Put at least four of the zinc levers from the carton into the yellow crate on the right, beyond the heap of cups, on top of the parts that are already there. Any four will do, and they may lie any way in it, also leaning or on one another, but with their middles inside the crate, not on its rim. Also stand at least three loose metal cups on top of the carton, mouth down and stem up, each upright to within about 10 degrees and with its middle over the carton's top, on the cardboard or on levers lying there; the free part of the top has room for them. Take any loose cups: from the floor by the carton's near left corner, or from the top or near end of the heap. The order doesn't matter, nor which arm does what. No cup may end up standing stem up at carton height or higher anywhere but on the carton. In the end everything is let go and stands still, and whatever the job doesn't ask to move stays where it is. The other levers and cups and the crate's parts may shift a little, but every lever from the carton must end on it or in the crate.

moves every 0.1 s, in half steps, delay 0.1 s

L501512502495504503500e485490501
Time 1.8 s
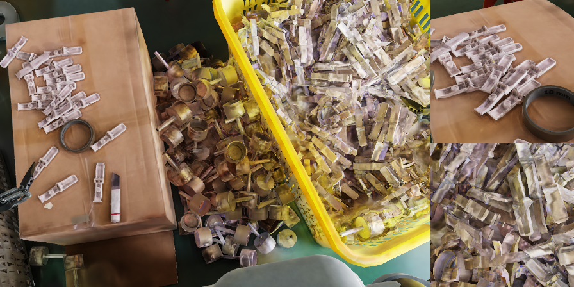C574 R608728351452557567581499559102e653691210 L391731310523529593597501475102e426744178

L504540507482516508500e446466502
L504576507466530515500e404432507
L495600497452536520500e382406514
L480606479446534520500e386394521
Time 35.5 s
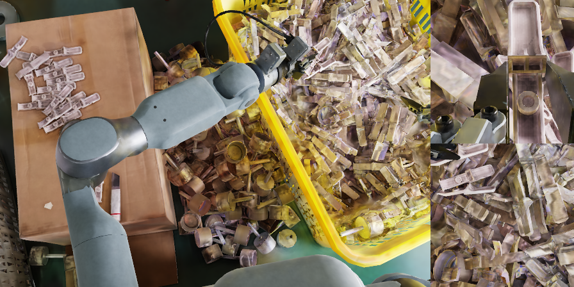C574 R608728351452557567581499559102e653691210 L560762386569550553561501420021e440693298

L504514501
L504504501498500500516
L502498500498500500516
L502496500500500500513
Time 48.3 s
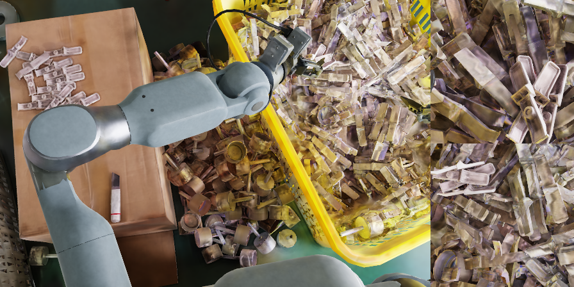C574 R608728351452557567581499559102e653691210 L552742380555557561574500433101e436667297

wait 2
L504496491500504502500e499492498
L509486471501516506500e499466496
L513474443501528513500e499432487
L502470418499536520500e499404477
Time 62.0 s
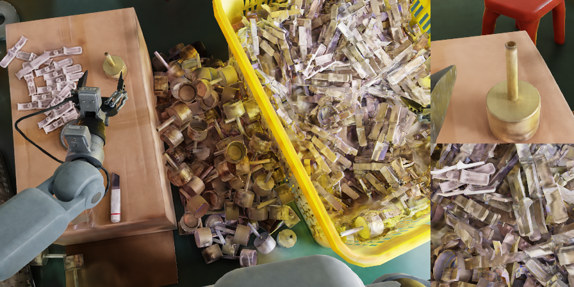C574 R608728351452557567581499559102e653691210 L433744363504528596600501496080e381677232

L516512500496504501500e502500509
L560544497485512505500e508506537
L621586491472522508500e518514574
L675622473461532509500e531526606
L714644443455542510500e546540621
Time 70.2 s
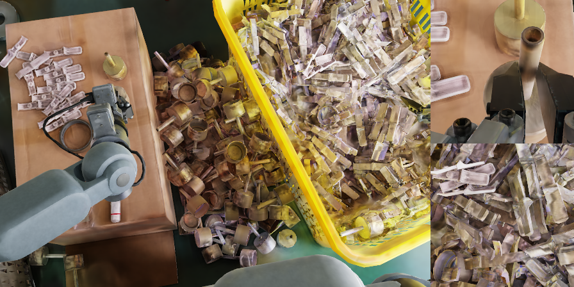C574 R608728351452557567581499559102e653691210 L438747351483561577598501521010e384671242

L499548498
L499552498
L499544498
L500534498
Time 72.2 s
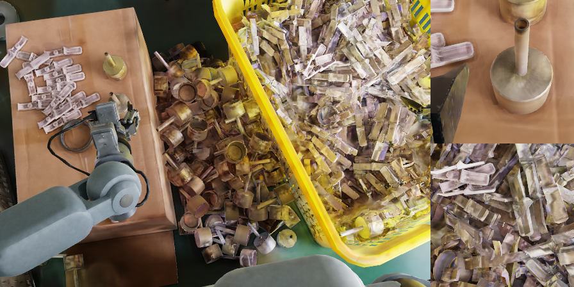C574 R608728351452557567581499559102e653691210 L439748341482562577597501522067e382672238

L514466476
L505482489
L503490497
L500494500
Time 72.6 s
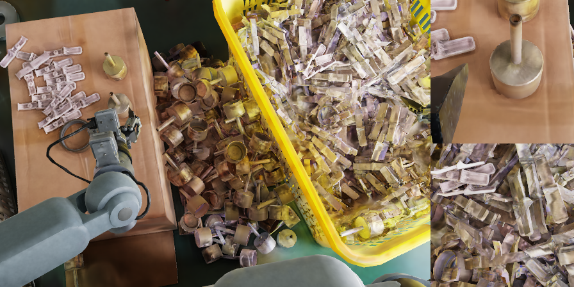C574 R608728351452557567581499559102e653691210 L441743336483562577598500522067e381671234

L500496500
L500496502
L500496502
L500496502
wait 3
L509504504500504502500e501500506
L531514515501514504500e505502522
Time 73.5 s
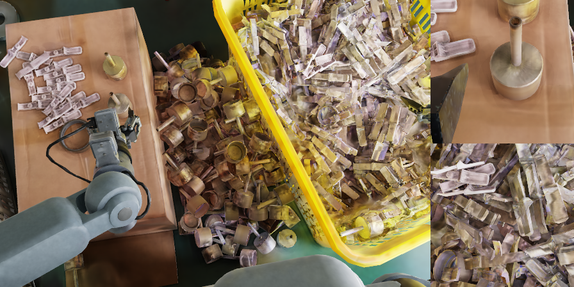C574 R608728351452557567581499559102e653691210 L441742337483561577598501521067e381671235

L566532527501530506500e511508542
L600556529496542509500e517514561
L630580522493554513500e525524580
L660600508493566513500e533534590
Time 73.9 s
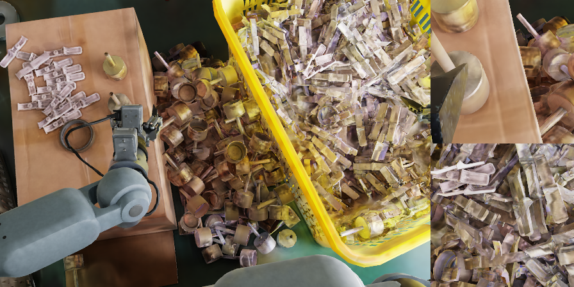C574 R608728351452557567581499559102e653691210 L457749343499560580600507496067e384673244

L679624480489572512500e542548594
L692646444485576513500e553562598
L694658405480580514500e564574595
L686662370478582513500e573584585
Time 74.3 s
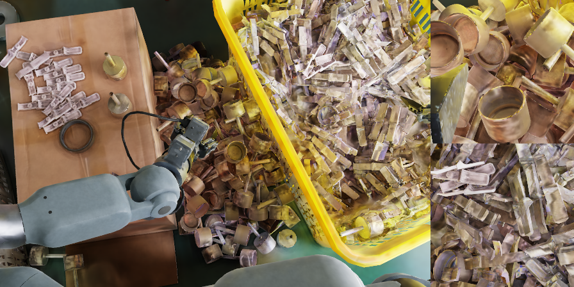C574 R608728351452557567581499559102e653691210 L495772337535567566581514443067e394683263

L671658346478578513500e579592574
L649650327478574513500e585596561
L625632322481568512500e586594546
L599614330483560512500e581588533
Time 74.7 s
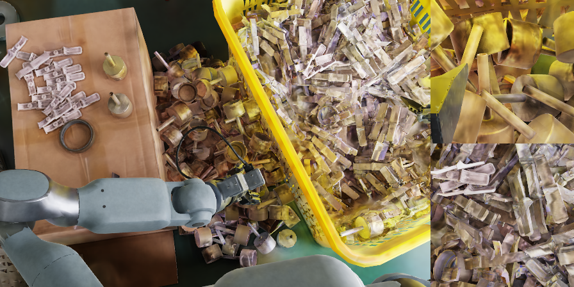C574 R608728351452557567581499559102e653691210 L529801307556578529535510407067e410701278

L576594347485552511500e575578521
L558572374488540509500e563564510
L538552406490528508500e548548505
L521528443495516503500e529528500
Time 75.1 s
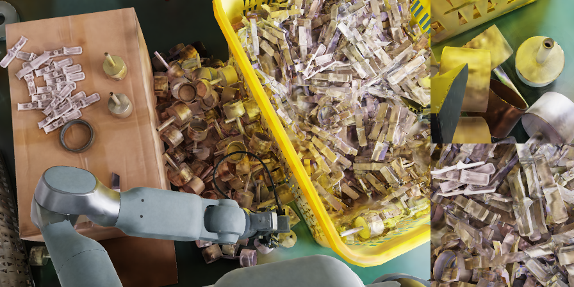C574 R608728351452557567581499559102e653691210 L544818279555584502500502400067e423715282

L507512479498506501500e510510500
L500506492
L501504496
L501502496
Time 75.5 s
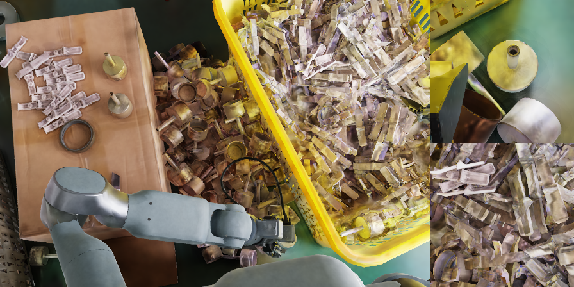C574 R608728351452557567581499559102e653691210 L546820275554584498495501400067e426717282

L501502496
hold
hold
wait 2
L500514502500500500465
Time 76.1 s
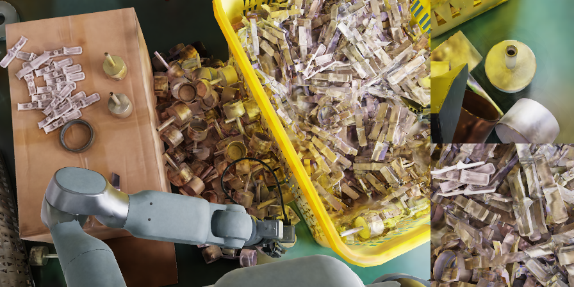C574 R608728351452557567581499559102e653691210 L546821274554584498495500400067e427718282

L501530506500500498465
L503544507500500500476
L504552507500500502493e530508511
L513548505e534510512
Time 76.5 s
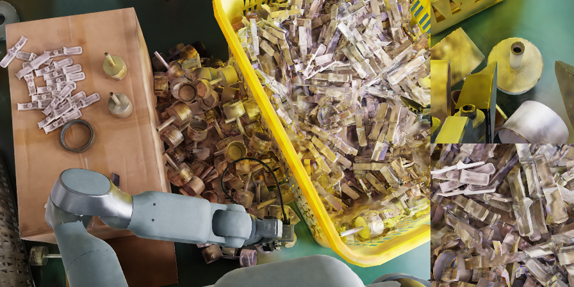C574 R608728351452557567581499559102e653691210 L547827275555584498495500400034e429720282

L511546507
L513540505
L516536500
L512526501
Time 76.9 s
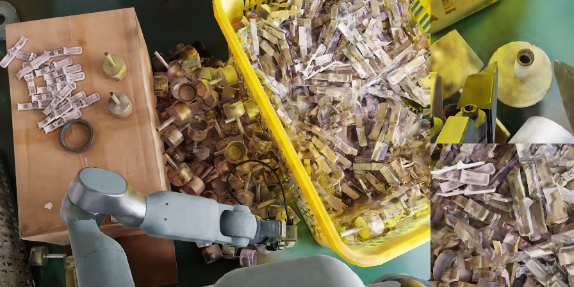C574 R608728351452557567581499559102e653691210 L550835276554584498495500400033e435723283

L508518500
L502510500500500500468
L500504498500500500468
L499502498500500500480
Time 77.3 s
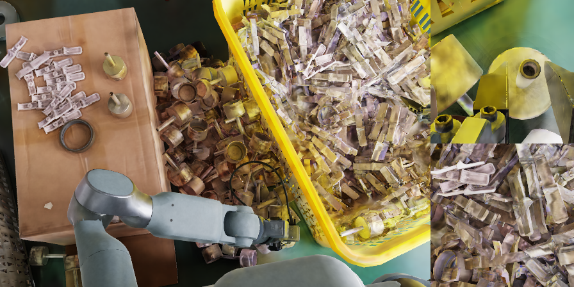C574 R608728351452557567581499559102e653691210 L552838276554584498495500400016e438725283

L498500500500500500491
L498500500500500500491
L498500500500500500491
L495482495
L490466491
L489434487
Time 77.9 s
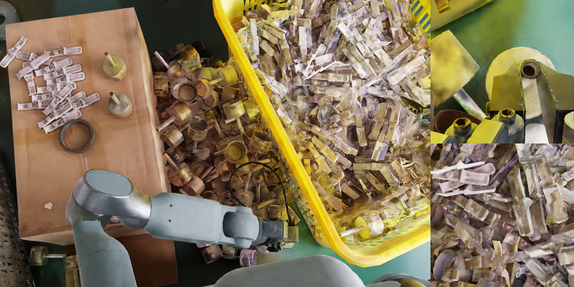C574 R608728351452557567581499559102e653691210 L551836275554584498495500400010e436724283

L485410486
L481390485
L479384485
L488378491e471416526
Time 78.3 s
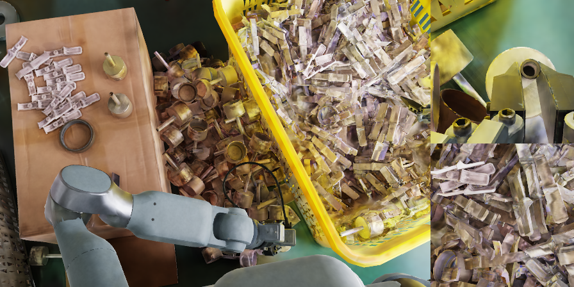C574 R608728351452557567581499559102e653691210 L546820272553585498496500400010e428716284

L497374493e486406536
L501374502505504497491
L502376500
L505376503e493408521
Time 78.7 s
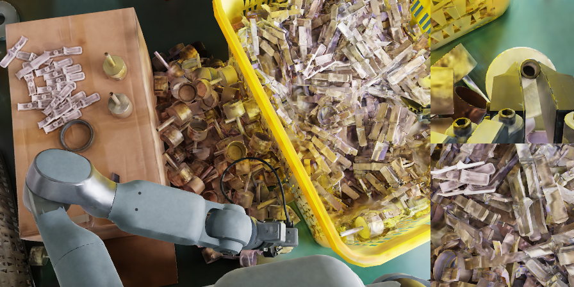C574 R608728351452557567581499559102e653691210 L544796270554584497496499400010e423700288

L507374504e501394523
L504380507
L503386505
L505414505e505410505
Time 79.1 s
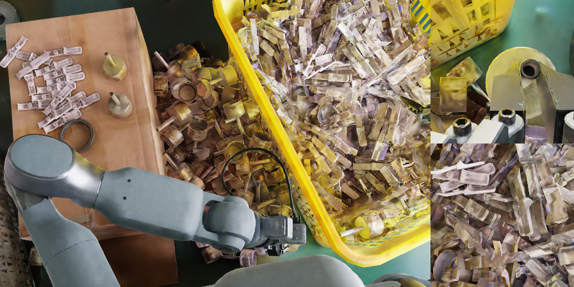C574 R608728351452557567581499559102e653691210 L544773270554584497495499400010e422683291

L505442505e513410507
L498474508
L499492504
hold
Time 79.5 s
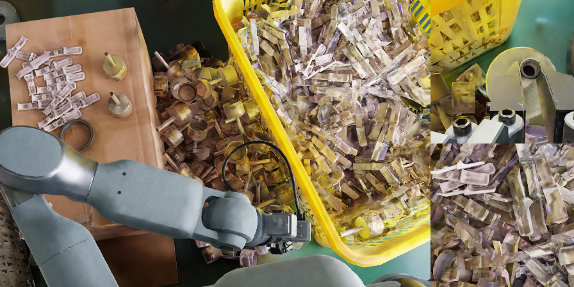C574 R608728351452557567581499559102e653691210 L544763271554584498495500400010e422671291

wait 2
L500494510500496498491e495498497
L492486543501482496491e478498487
L480476588503464495491e455498471
L462464629506448491491e439498455
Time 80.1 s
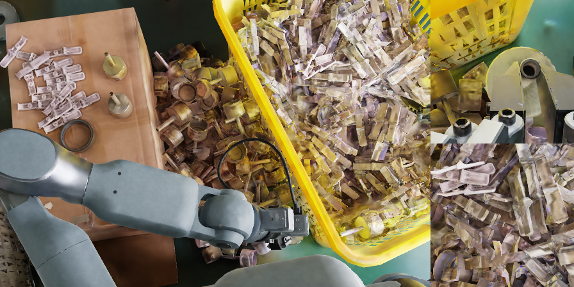C574 R608728351452557567581499559102e653691210 L543762276556583503504500400010e418671289

L435454659507434489491e422498439
L395450679506422491491e413500423
L356450680506414493491e412502408
L316450667505408495491e415502396
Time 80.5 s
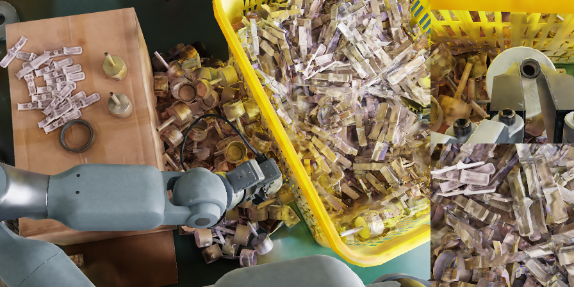C574 R608728351452557567581499559102e653691210 L526754307551579533553502415010e403671275

L283456639501406496491e420504385
L266462600499408498491e429506381
L259470559496412501491e442508380
L274478518492420500491e454508387
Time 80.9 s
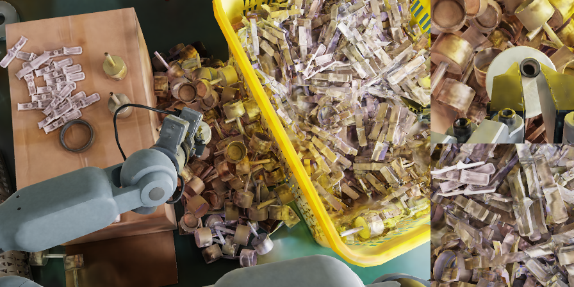C574 R608728351452557567581499559102e653691210 L481747330519580557595500468010e388672252

L301482491492430500491e467508396
L337488475492444500491e477508413
L384492471492460500491e486506435
L433494480496476499491e492502461
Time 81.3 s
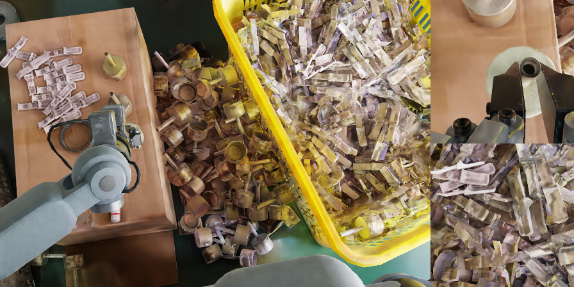C574 R608728351452557567581499559102e653691210 L445744326493584554599500514010e381674233

L475494494500490500491e497500485
L494496499
hold
hold
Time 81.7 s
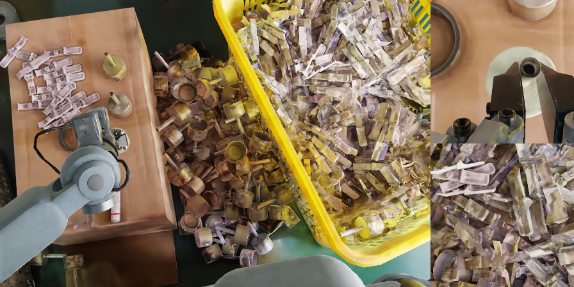C574 R608728351452557567581499559102e653691210 L439744325489585552598500521010e380674229

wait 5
L500514502
L500530502
L499548496
L499552496
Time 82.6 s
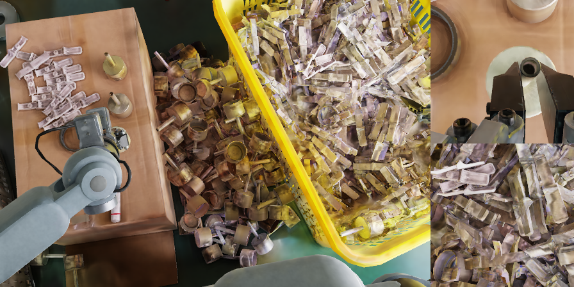C574 R608728351452557567581499559102e653691210 L439747326488584553598500521010e380675229

L499544496
L501536496
L499524498
L499518498
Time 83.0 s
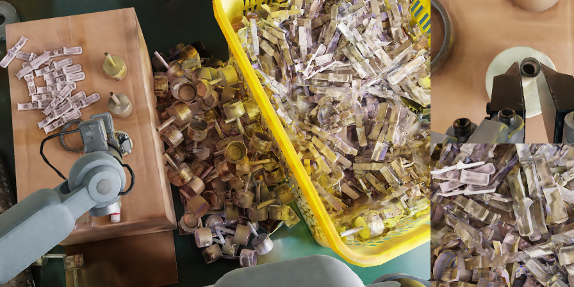C574 R608728351452557567581499559102e653691210 L439754325488584553598500521010e380676230

L498510500500500500524
L499508498500500500524
L499508496498500500520
L501506496498500500505
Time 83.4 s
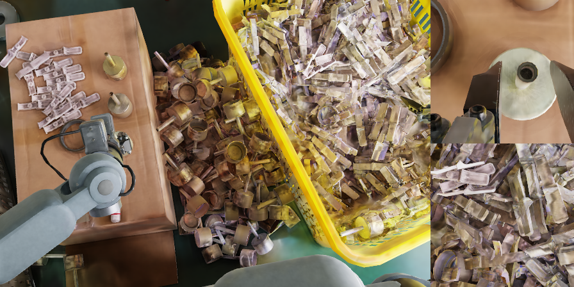C574 R608728351452557567581499559102e653691210 L439755326488584553598500521030e380676230

L501506496
L499506498
L499504498
L500488492
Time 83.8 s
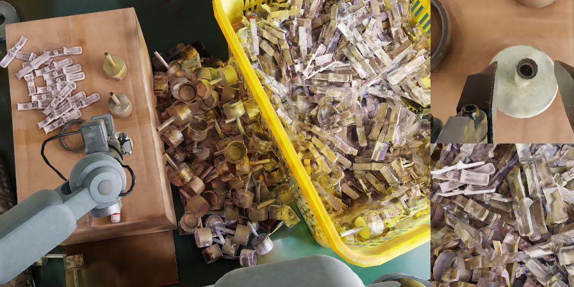C574 R608728351452557567581499559102e653691210 L439755325488584553598500521033e380676230

L503474488
L506452481502500500535
L508442473502500500535
L512440466502502500524
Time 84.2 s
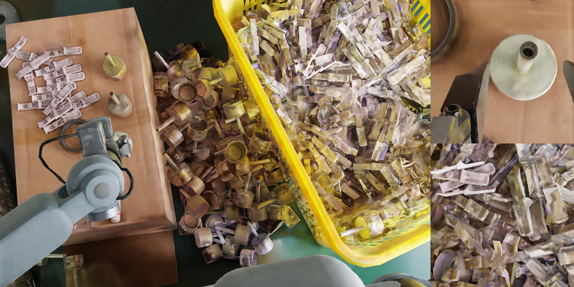C574 R608728351452557567581499559102e653691210 L439750321488585551598500522052e380675227

L513442460502502500506
L510456467
L507468479
L504482491
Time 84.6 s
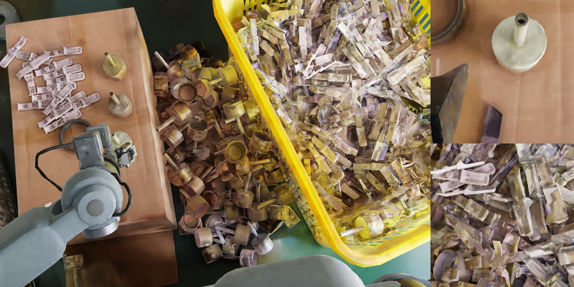C574 R608728351452557567581499559102e653691210 L441741314489585552598500521067e379674222

L502490499
L500496502
hold
hold
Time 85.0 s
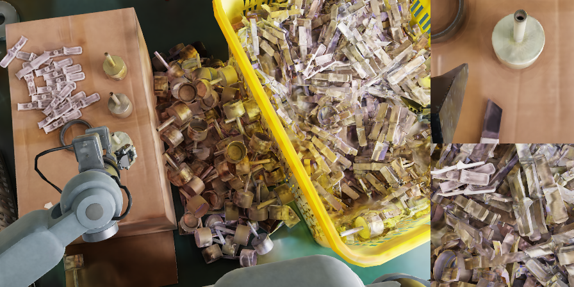C574 R608728351452557567581499559102e653691210 L442739313489585552598500521067e379674221

hold
hold
hold
hold
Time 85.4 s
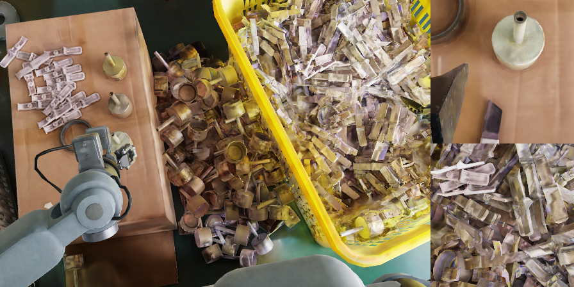C574 R608728351452557567581499559102e653691210 L442739313489585552598500521067e379674221

hold
hold
hold
hold
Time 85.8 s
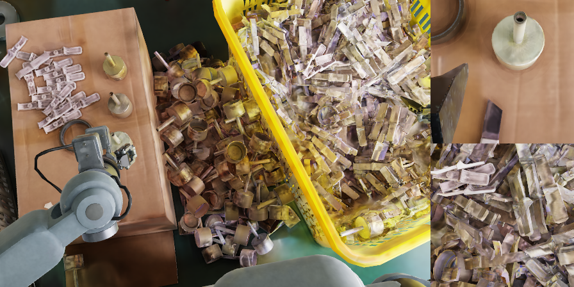C574 R608728351452557567581499559102e653691210 L442739313489585552598500521067e379674221

hold
hold
hold
hold
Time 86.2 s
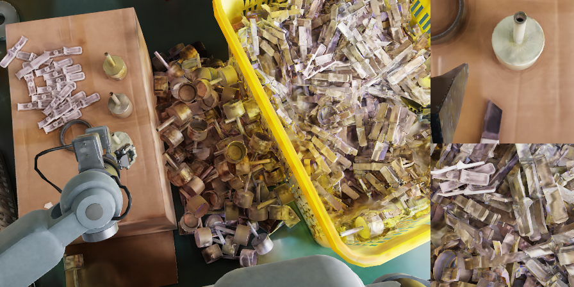C574 R608728351452557567581499559102e653691210 L442739313489585552598500521067e379674221

done
